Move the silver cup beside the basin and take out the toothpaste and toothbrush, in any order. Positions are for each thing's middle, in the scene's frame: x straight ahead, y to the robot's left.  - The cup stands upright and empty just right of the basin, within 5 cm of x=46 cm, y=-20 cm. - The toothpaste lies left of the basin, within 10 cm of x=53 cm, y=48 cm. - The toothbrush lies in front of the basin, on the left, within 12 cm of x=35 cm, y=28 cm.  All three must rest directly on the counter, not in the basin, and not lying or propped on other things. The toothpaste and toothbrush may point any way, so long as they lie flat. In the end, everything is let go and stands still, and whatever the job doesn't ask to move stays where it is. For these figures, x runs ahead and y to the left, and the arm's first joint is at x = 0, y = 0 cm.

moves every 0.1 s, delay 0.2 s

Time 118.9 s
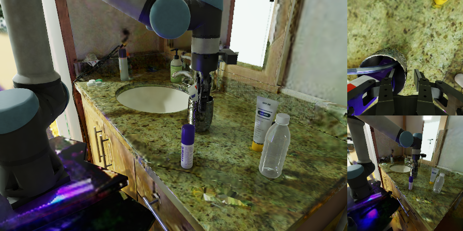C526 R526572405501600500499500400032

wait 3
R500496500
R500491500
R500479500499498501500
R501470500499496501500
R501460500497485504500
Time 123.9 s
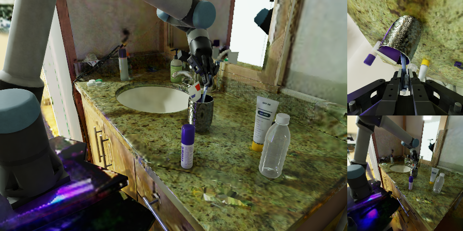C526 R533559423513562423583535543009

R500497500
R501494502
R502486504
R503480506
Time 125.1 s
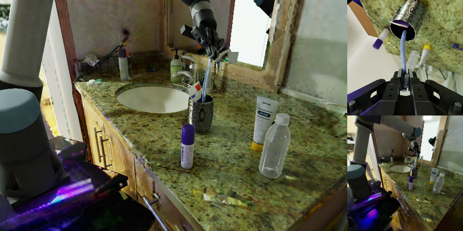C526 R535538427513562422583536542009

R501463504
R501474503
R500489502
R500495501
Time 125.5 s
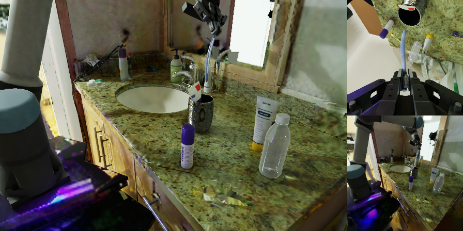C526 R536519429513562422583536542009

hold
hold
R492501503504501501491
R484502506508501503491
R466504513517502507491
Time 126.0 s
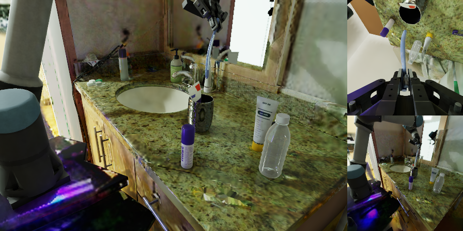C526 R536517429513562423583535542009

R453506518524503509491
R437509523531504512491
R432510524534505513491
R431517525533505513491
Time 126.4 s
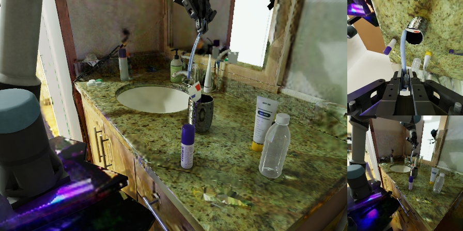C526 R523520434505579438582533548009

R434524524532505512491
R438536522528504511491
R440541521527504510491
R444545520525503509491
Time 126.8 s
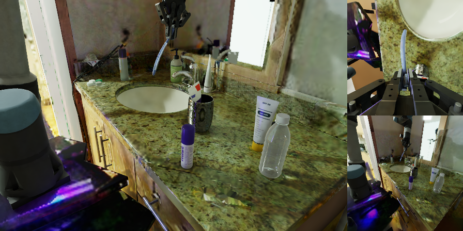C526 R502526442489595471580526554009

R445544520525503509491
R445545520525503510491
R443546520525504510491
R443546520525504510491
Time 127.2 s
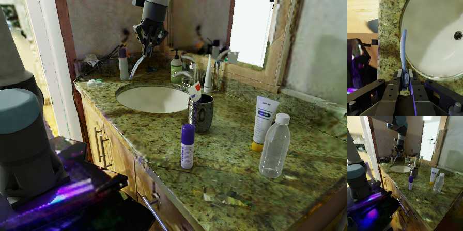C526 R478543451475597508580516558009

R443546521525504509491
R445545521525504509491
R446544520524504509491
R452542519521503508491
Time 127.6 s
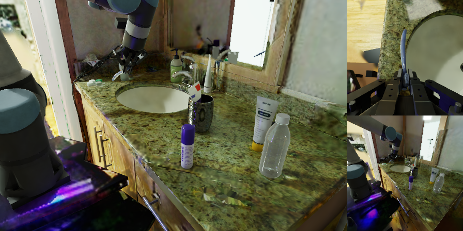C526 R460558458466587535581509558009

R456542518518502507491
R468540517512501505491
R477538516507501503491
R488532512
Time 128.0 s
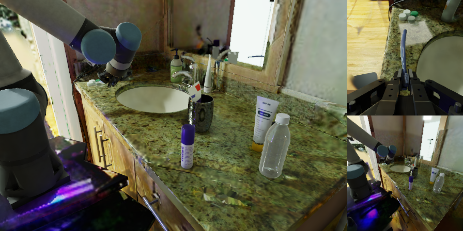C526 R440576466459569560583501556009

R491528509
R496520504
R497515502
R499508500500500500521
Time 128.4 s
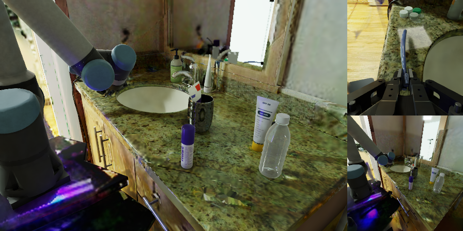C526 R435587470458565563583500555009

R499506500500500500521
R499503500500500500521
R499502500500500500511
hold
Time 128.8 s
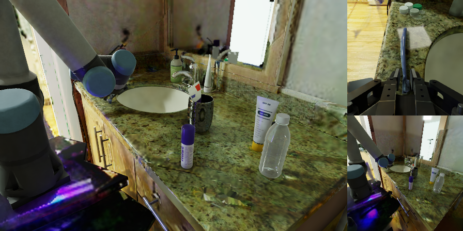C526 R435591471458565563583500555025

hold
hold
R500496497
R502491495
R508478490
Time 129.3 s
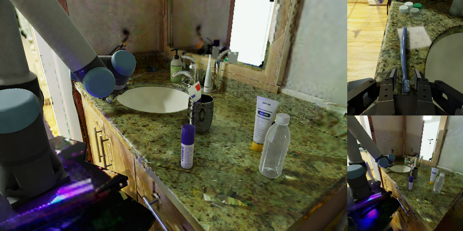C526 R435591471459565563584500555030

R512469486499501500500
R522460481496507500500
R528460479493513500500
R541460477487522499500
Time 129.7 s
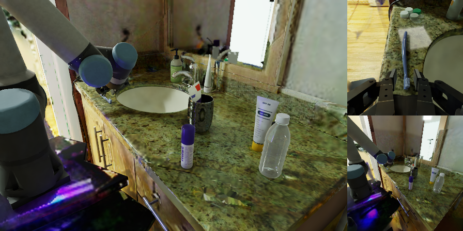C526 R437583467458566563584501554030

R547462476483528499500
R551464476480533500500
R551465476480533500500
R552465476479534500500
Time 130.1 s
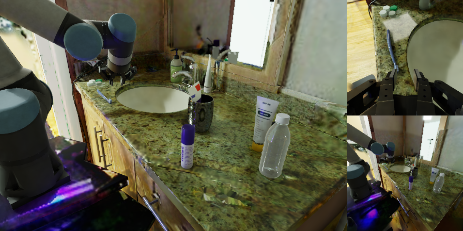C526 R451569458476576560596508528030

R553464475479534500500
R553468474479535500500
R553472473480534500500
R556479472479534500500
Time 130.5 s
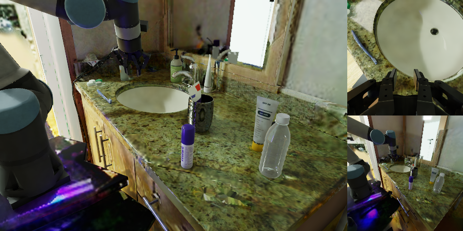C526 R467559451496589546599511489030

R558483471479534501500
R560487470479534501500
R559488470480533500500
R555490472481531500500
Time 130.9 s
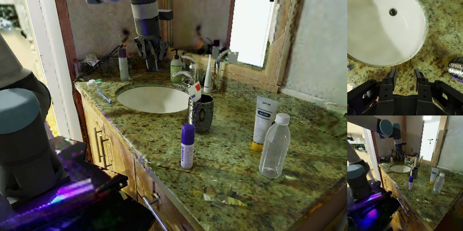C526 R490550439510598516581501441030

R551491474482529500500
R537493481487521500500
R525494487491513500500
R510497494497505500500
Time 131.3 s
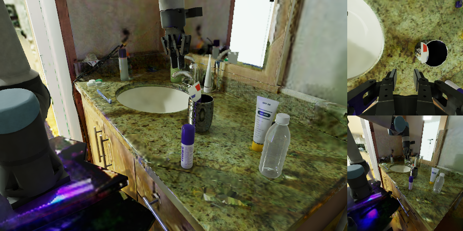C526 R508547430511599491556486419030

R505498497
hold
R501499499
hold
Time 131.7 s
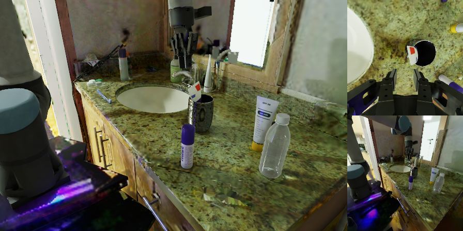C526 R513546427509598483547480414030

hold
R502502500496501498500
R503505501492501496500
R506513502483501490500
R508519503476500486500
R510525503470501483500
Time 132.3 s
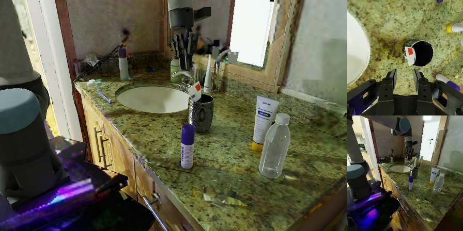C526 R514547427511597478546476414030

R510527503469501483500
R510526499475501486500
R509524496481500490500
R508520490491500495500
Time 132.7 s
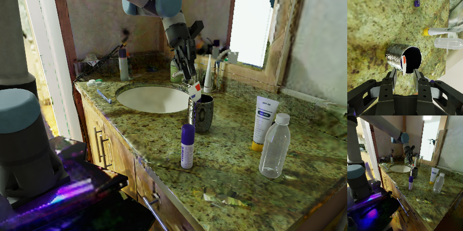C526 R518554427528581448536441428030

R506518489496500498500
R505514489
R504512491
R503509493499500500470
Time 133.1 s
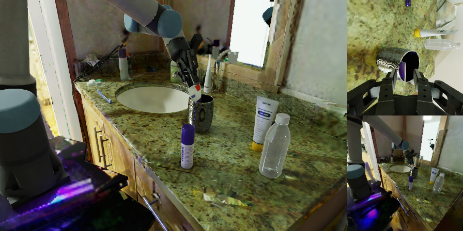C526 R521561425535568435530427439030

R501506495499500500470
R500504498500500500471
R499502499500500501486
R499502499500500501494
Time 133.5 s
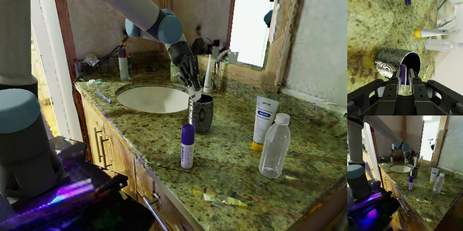C526 R523564422535568435530426439010

R499502499500500501494
R500502500500500500494
hold
R499498500
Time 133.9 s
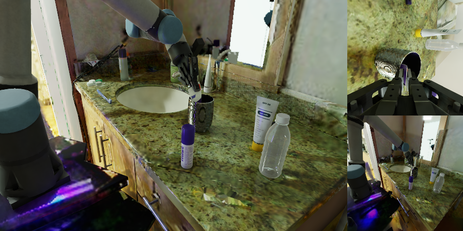C526 R523564422535568435530426439006

R499495500
R499487500
R500479501
R500467501
